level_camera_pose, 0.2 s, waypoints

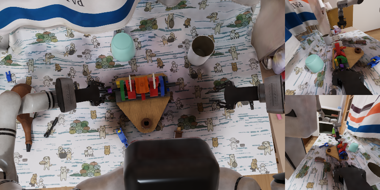R 229 816 163, -83 55 4, -4 -14 99, 22. L -126 896 198, 77 58 26, 13 27 -95, 19. Camera 964, 0 98 20, 100 0 0
R557704291417555504496486599022 L468724300577558526513527405019

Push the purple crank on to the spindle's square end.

R557704291417556504495485599022 L469724300577559522512521403000
